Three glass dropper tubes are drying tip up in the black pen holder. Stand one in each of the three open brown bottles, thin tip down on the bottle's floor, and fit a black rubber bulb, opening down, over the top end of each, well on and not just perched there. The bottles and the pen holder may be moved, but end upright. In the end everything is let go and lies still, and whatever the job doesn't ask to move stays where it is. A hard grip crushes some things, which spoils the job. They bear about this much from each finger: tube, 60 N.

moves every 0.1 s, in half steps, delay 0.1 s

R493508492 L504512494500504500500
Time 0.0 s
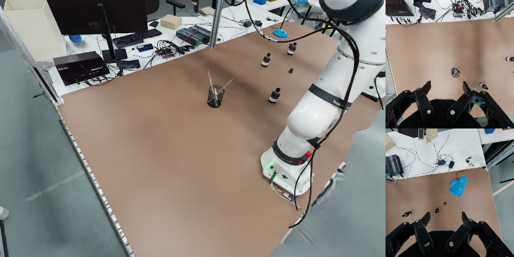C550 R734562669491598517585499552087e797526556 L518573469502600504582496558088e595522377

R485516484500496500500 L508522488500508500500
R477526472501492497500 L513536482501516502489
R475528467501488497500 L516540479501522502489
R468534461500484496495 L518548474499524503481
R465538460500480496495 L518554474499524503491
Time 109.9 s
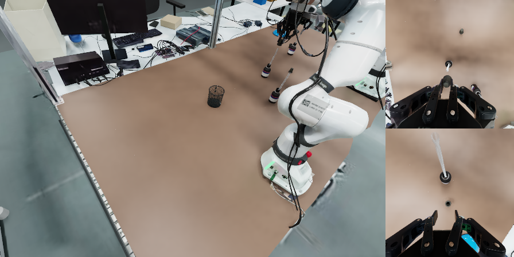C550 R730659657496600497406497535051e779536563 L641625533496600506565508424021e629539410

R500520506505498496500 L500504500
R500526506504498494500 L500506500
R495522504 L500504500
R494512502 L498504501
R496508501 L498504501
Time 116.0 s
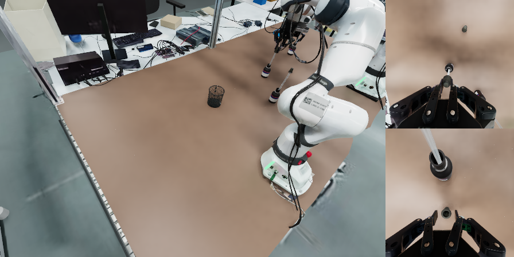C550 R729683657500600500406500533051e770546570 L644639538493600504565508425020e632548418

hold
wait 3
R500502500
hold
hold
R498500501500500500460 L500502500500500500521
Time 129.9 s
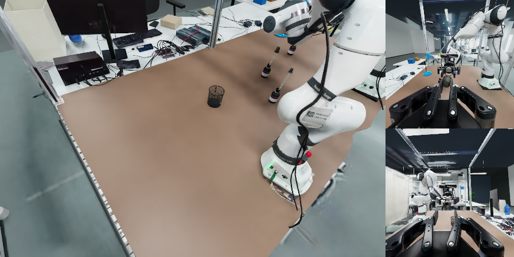C550 R673603550425483436435500576047e790525546 L660598538574518564566500424021e614526393

R521540511514498482500 L481478439487498518490
R521540509521500477500 L482480436482498522490
R521536509524500474500 L484484435479500525490
R519540506524498472500 L482490436481500524490
R517546504523498470500 L482496434481498524490
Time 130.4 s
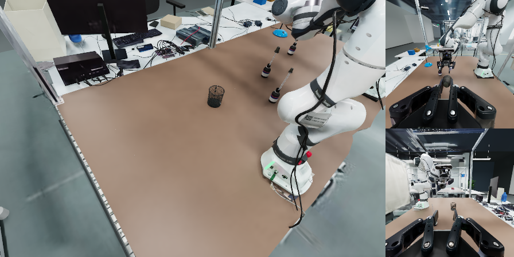C550 R679613553424508435435500576047e795523543 L655593523569539562566502425021e612521376

R515546505523500470500 L483498432479498525490
R517542504525500471500 L481498432479498525490
R519544506525500471500 L479500433479498525490
R517544506523500470500 L479504433479498525490
R517544506523498470500 L479506433479498525490
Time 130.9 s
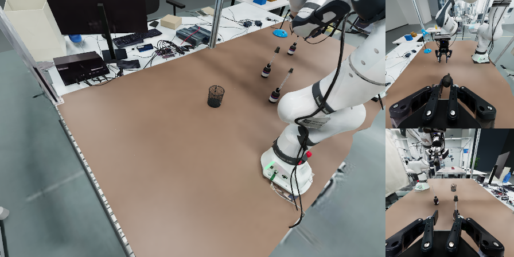C550 R683625555431542441435500576047e801520537 L650592507556563554567504426021e612519359

R519546506524498472500 L479508433479498525490
R518544508524500472500 L479512433479498525490
R517544506524500472500 L480516435479498525490
R517544506525500469500 L478520436479498525490
R518542508525500469500 L479528438479498525490
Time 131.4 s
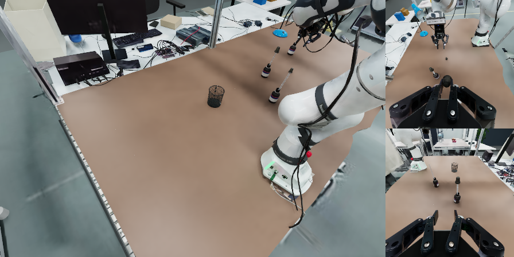C550 R687637557445570453435500576047e802520534 L645594491539582542567506426021e615520346

R520544507525500469500 L481532439479498525490
R520546507525500471500 L481538445479498525490
R518548508525500471500 L481542449481498524490
R517546511525500469500 L483548455481498524490
R518544513525500469500 L484552457479498525490
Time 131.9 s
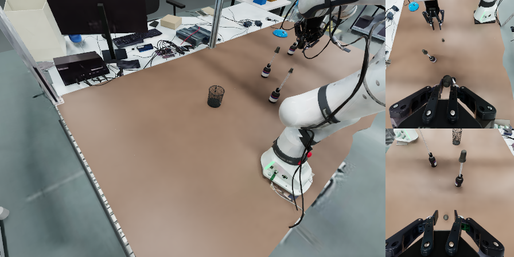C550 R692648558466590472435499576047e799520533 L641603477519594527566508425021e619521342

R518544513525500469500 L485552461479498525490
R517546511525502471500 L487552464479498523490
R515546511524502472500 L489552472482498520490
R512542510522500474500 L490544478485500516490
R507526508513500482500 L493528488492500512490
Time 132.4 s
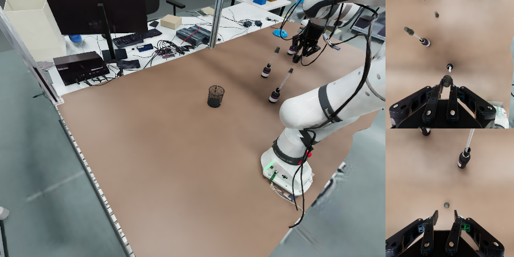C550 R697660560491599492435500576047e792522535 L638617468499599510565508425021e622521345

R505522507508500488500 L495522493496500506490
R507524506505500492500 L496522495
R507528506507500491500 L496526495499498503490
R500524506505500496500 L497522497
R500516506 L499516498
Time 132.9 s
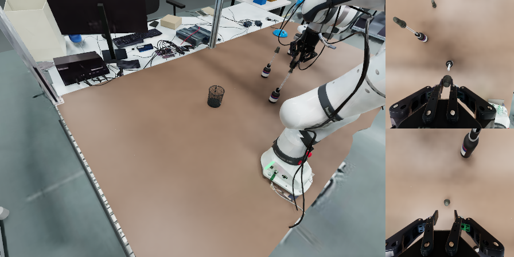C550 R698666561500600499434500575047e786524538 L637623467495600507565509425021e622520348

R501516504 L497516499
R503514501 L497514499
R501514502 L497512499
R501516504 L497514497
R501516504 L497514497
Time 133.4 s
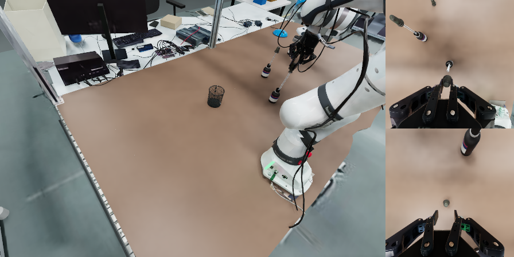C550 R698669561500600500434500575047e784525539 L637625467495600507565509425021e622520349

R501510504 L499510498
R501502504
hold
hold
hold
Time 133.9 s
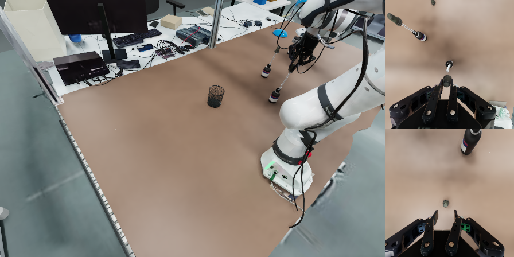C550 R698670562500600500434500576047e783526539 L638627467495600508565509425021e622520350

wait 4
R499506498 L503502503
R499512496 L507504506498500501490
R498512494 L508504510
R497512497 L508504510
R497512497 L508504510
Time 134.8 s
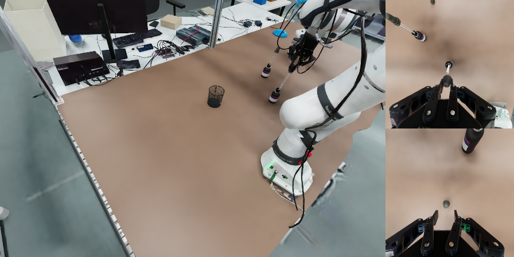C550 R698672561500600500434500576047e782526540 L638628468494600506565509425021e622520352

R497512497 L509504507
R497512497 L508504510498500501490
R497512497 L508506510
R499510498 L508504510
R499514498 L507504506
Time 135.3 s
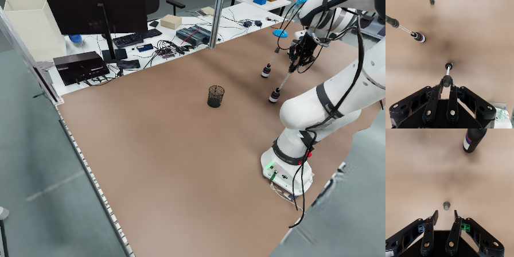C550 R698675560500600500434500576047e780527540 L640629470494600505565508425021e621519356

R497512499 L505504507
R497512497 L507504506
R497512497 L502506506498500501490
R497512499 L499504503
R500512500 L498504501
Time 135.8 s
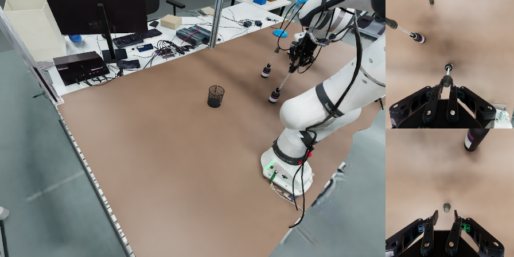C550 R697677559500600500434500576047e778528541 L641631471493600505565508424021e621519358

R498514501
R498514501 L500502500
R497512499
R497512499 L497504499
R497512499 L498506501
